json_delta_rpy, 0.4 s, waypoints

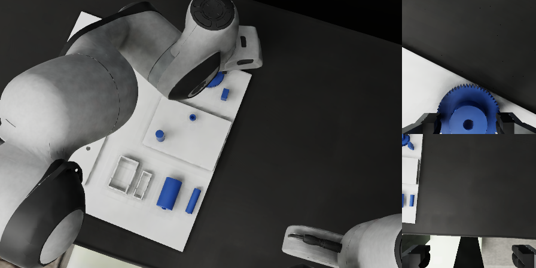R 324 -255 306, -2 1 -100, 1 -100 -1, 78. L 630 32 30, 0 1 -100, 37 -93 0, 51. Camera 268 -56 1109, 21 6 -98, 28 -96 0

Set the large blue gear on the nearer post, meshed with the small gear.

{"left": {"position": {"x": -0.2, "y": 0.2, "z": 6.1}, "grip": 0.29}}
